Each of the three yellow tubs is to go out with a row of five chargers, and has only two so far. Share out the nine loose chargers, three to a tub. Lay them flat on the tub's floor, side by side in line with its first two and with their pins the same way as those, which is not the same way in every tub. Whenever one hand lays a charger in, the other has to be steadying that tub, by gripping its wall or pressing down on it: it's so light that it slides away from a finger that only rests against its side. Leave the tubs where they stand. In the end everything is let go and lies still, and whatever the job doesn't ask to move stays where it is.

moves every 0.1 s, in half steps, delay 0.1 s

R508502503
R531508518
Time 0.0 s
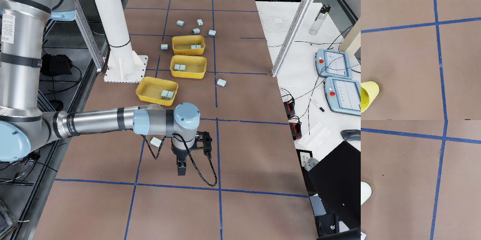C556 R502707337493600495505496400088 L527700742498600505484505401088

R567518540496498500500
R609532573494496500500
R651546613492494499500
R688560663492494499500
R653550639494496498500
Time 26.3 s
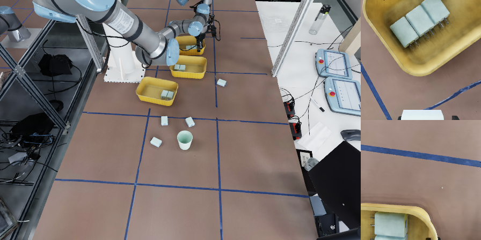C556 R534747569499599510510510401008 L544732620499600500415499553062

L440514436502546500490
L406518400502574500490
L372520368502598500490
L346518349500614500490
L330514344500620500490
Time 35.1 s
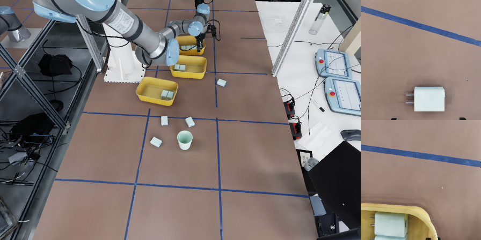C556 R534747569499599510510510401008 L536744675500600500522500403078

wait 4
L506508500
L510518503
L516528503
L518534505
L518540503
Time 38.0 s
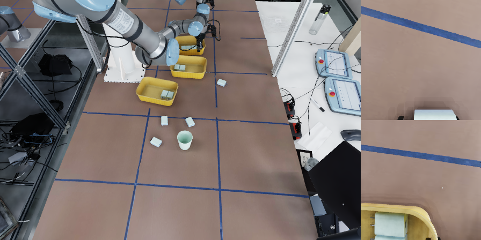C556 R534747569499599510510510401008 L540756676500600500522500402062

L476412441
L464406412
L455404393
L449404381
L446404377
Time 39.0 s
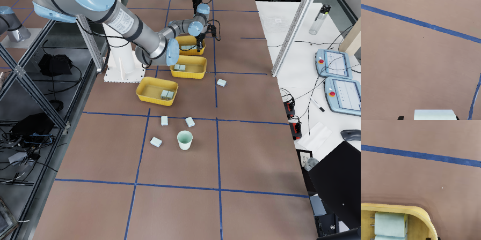C556 R534747569499599510510510401008 L531733654500600500522500402062

L498496496
hold
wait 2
L496504470
L479510389502508500490
L444514281504514500490
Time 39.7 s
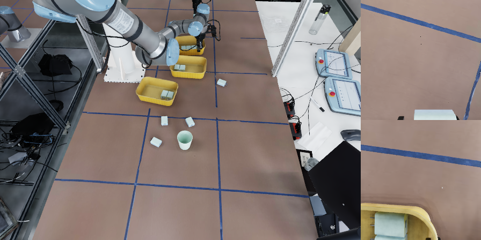C556 R534747569499599510510510401008 L530733651500600500522500402062

L447512295502514500490
L405506221502518500490
L421502287500514500490
L382494241498518500490
L406492303498514500490
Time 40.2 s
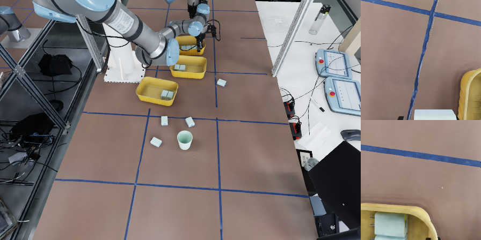C556 R534747569499599510510510401008 L521734620500600502515502401062

L380484285498514500490
L390482316496512500490
L413484363498508500490
L442488411
L467492452
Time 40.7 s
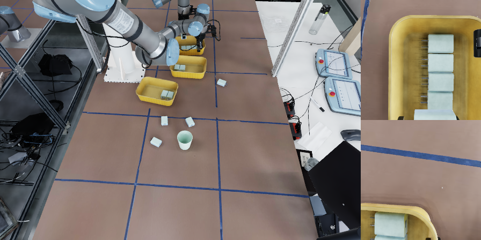C556 R534747569499599510510510401008 L504732589500600500508500400062

L485496477
L493498488
L498500494
hold
hold
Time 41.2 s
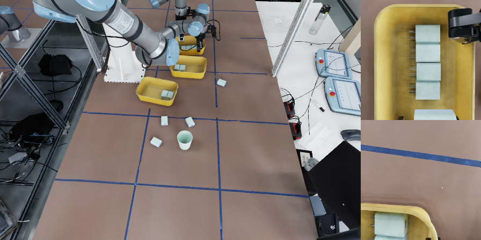C556 R534747569499599510510510401008 L502731586500600500507500400062

L502500504
L502502504
L502500504
L502500504
L502500504
L502500504
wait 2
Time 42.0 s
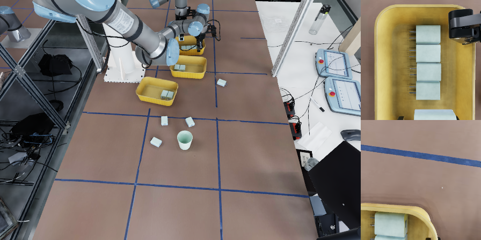C556 R534747569499599510510510401008 L502731586500600500507500400062

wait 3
L496510498
L492522499
L488532499
L484538499
L482542499
L480544499
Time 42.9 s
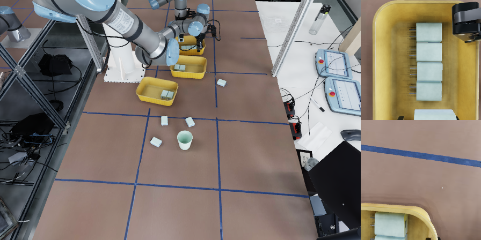C556 R534747569499599510510510401008 L501735586500600500507500400062

L480544499
L480544499
L480544499
L480544499
L480544499
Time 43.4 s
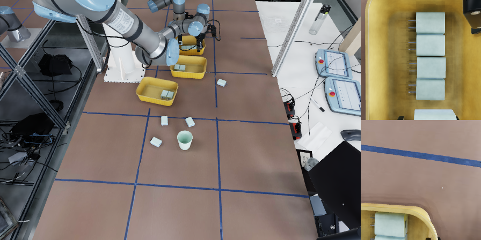C556 R534747569499599510510510401008 L499741586500600500507500400062

L482544499
L484546499
L488546499
L492548499
L494548498
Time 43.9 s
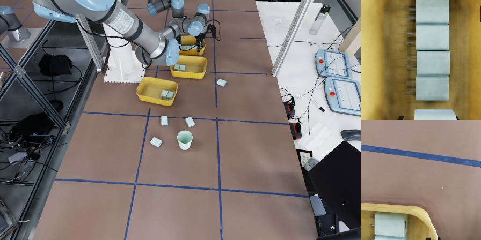C556 R534747569499599510510510401008 L497747586500600500507500400062

L498544498
L500540498
L502532498
L502526498
L500520498
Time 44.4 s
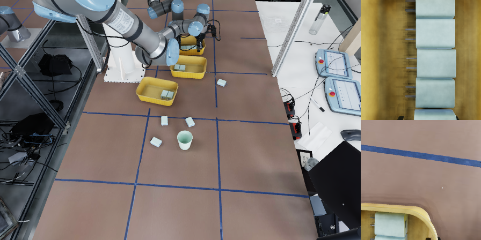C556 R534747569499599510510510401008 L497754587500600500507500400062

L500514498
L498510498500500500514
L498506496500500500508
L498504496500500500508
L498502496500500500508
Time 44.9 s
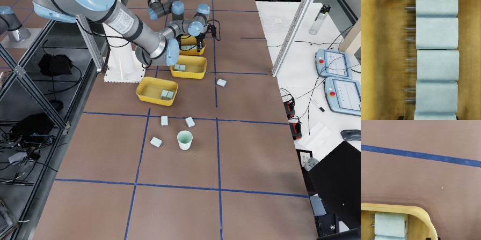C556 R534747569499599510510510401008 L497756587500600500507500400062

L498490496500500500507
L498480498
L498456498
L498434498
L500404500
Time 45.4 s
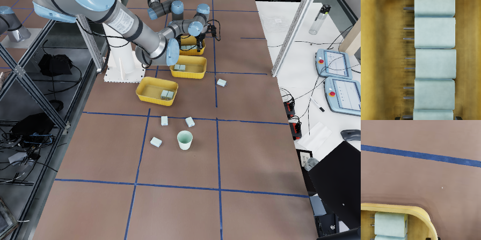C556 R534747569499599510510510401008 L497754586500600500507500400070

L502380502
L463372510500500500508
L425372519500500500508
L427404519500500500508
L439436514500500500508
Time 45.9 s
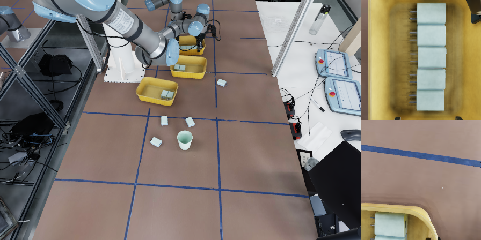C556 R534747569499599510510510401008 L492736587500600500507500400075

L463464510
L480482505
L490490503
L496496502
hold
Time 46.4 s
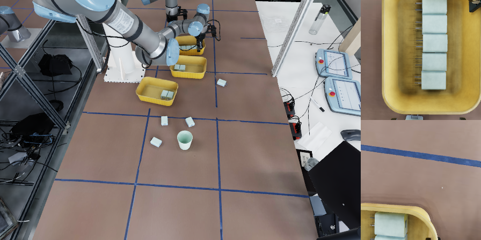C556 R534747569499599510510510401008 L487731588500600500507500400078

hold
hold
hold
R500498500500500500528
R500498500500500500528
R500498500500500500528
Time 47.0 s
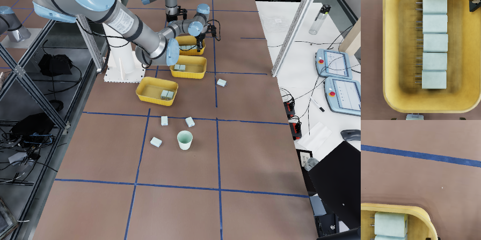C556 R534747569499599510510510401008 L487731588500600500507500400078

R500498500500500500528
R500484504500498500515
R500472504
R502446504
R502422502
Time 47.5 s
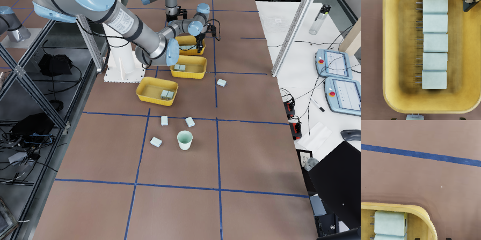C556 R533746569498600510511510401036 L487731588500600500507500400078

R476406475
R449396449
R421392425500518500500
R404390408500534502500
R421416425500576506500
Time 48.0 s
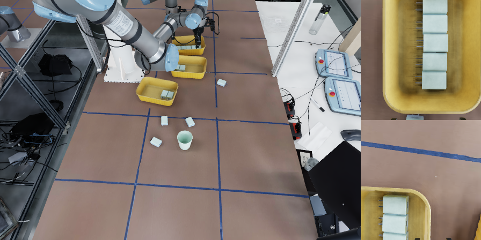C556 R527731563499600510508510401036 L487731588500600500507500400078

R441444448501610510500
R466468470499640514500
R483484485499658516500
R492492495499668518500
R496496498499672518500
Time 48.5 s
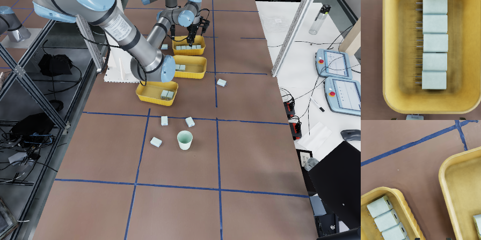C556 R520725556499599510453508412036 L487731588500600500507500400078

R498498500499632514500
R498498500499590508500
R500498500498552504500
R500498502500526502500
R500498502500512502500
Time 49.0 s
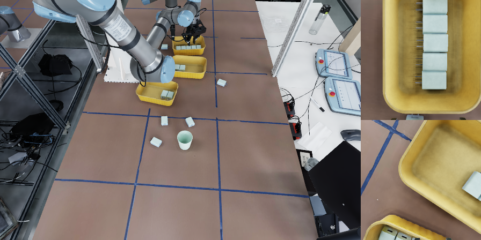C556 R520724556499600510410503457036 L487731588500600500507500400078

R496506498502508500500
R485524489508510498500
R466546474516516493500
R445566453525524490500
R420576435535532490500
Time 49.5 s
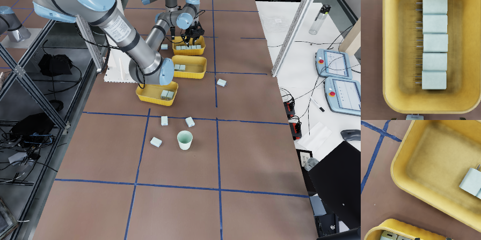C556 R517728554501599514407506464036 L487731588500600500507500400078

R396572414546540491500
R378556399552546495500
R367530388558548498500
R363500384558548504500
R371474388557546507500
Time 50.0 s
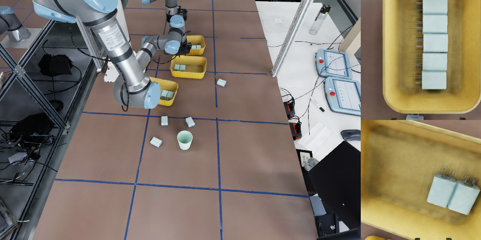C556 R501738540510593537402515490036 L487731588500600500507500400078

R388458401551538509500
R415458425539528508500
R445466449526518506500
R468478472516510503500
R483486485508504501500
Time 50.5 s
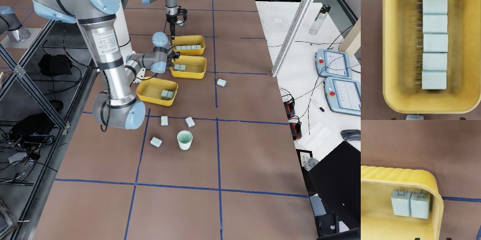C556 R487733528514583553401510510036 L487731588500600500507500400078

R492492495
R498496498
hold
hold
hold
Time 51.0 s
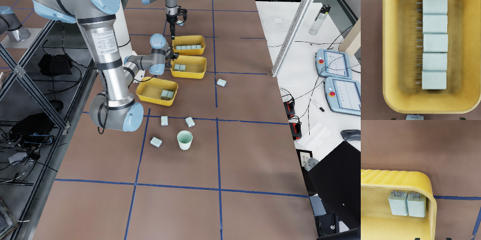C556 R486732527514583555401510511036 L487731588500600500507500400078

L470516504500502500500
L403548514500508500500
L339574526500512500500
L324576531498514500500
L359558525498512500500
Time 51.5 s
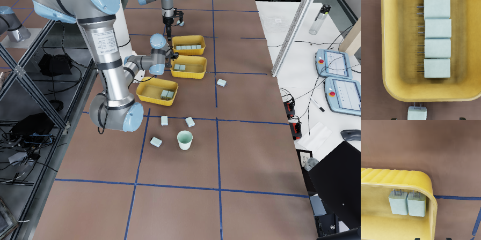C556 R486732527514582555401510510036 L475738590500600501504501400078

L407536518498508500500
L448518509
L474508506
L488504503
L496502500
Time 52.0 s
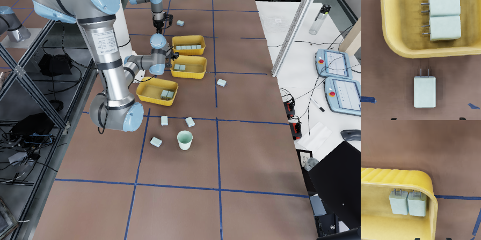C556 R486732527514582555401510511036 L464742592500600500500500400078

L498500500
hold
hold
hold
R500510500 L510506501500500500476
R500522500 L518514501500500500476
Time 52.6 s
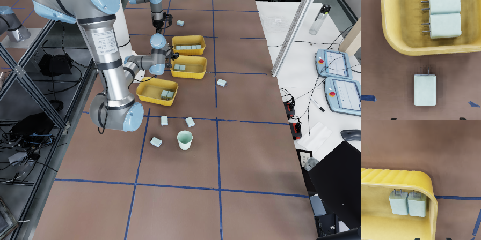C556 R486732527514583555401510511036 L463742592500600500500500400078

R502534500 L526522502500500500476
R502540502 L530528502
R500532502 L526522500500500500485
R500532502 L524524501
R500530502 L522522501
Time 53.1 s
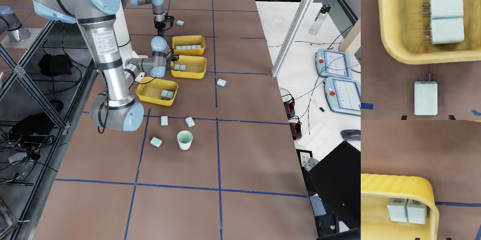C556 R487736527515583554401510511036 L466745592500600500500500400054

R500530502 L520522501
R498530502 L518522501
R498528502 L516524501
R498526502 L514524501
R498522502 L512522501
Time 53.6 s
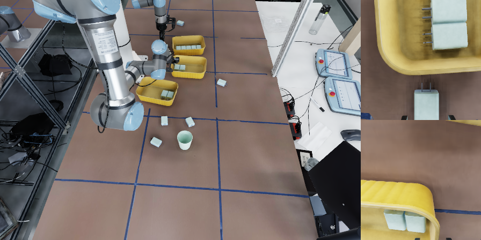C556 R487741527515583554401510511036 L469748593500600500500500400054

R498522502 L508520500
R498520502 L506518500
R498518502 L504518500
R498516502 L504516500
R498516502 L504516500
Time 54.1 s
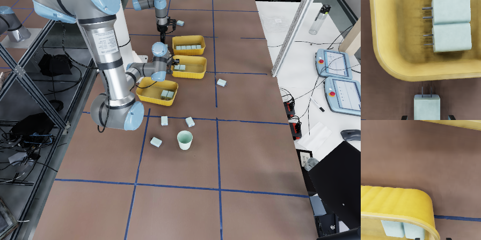C556 R487744527515583554401510511036 L470751593500600499500499400054

R498514502 L504514500
R498510502 L502512500
R498506504 L502512500
R498504504 L502510500
R498502504 L502510500
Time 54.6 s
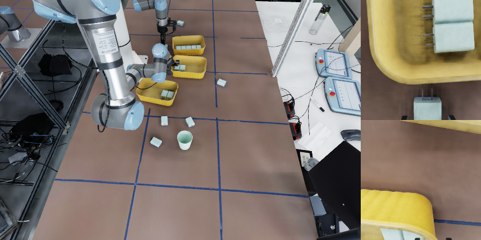C556 R487746527515583554401510511036 L470753593500600499500499400054

L502510500
L500510500
L500510500
L500510500
L500510500
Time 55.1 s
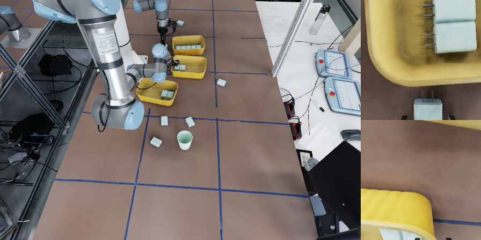C556 R487746527514582555401510511036 L470754593500600499500499400054

L500510498
L500510498
L500510498
L500508500
L500506500
